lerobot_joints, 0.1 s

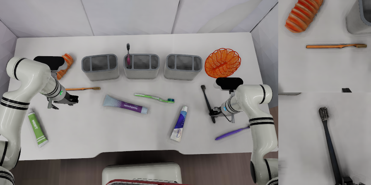R joints 26 111 -80 -66 -159 -90 182, 314 -327 7, 0 -1 -100, -2 -100 1, 0. L joints -37 -97 91 75 139 103 -197, 352 284 112, 0 0 -100, -2 -100 0, 0. Camera 151 21 877, 30 -1 -95, -2 -100 1
{"right_j1.pos": 25.7, "right_j2.pos": 110.9, "right_j3.pos": -80.2, "right_j4.pos": -65.8, "right_j5.pos": -159.1, "right_j6.pos": -89.6, "right_j7.pos": 182.2, "right_grip.pos": 0, "left_j1.pos": -37.3, "left_j2.pos": -97.2, "left_j3.pos": 90.9, "left_j4.pos": 74.9, "left_j5.pos": 138.6, "left_j6.pos": 103.0, "left_j7.pos": -196.8, "left_grip.pos": 0}

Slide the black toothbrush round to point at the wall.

{"right_j1.pos": 24.4, "right_j2.pos": 112.4, "right_j3.pos": -84.0, "right_j4.pos": -70.1, "right_j5.pos": -158.8, "right_j6.pos": -91.0, "right_j7.pos": 186.5, "right_grip.pos": 0, "left_j1.pos": -37.3, "left_j2.pos": -97.2, "left_j3.pos": 90.9, "left_j4.pos": 74.9, "left_j5.pos": 138.6, "left_j6.pos": 103.0, "left_j7.pos": -196.8, "left_grip.pos": 0}
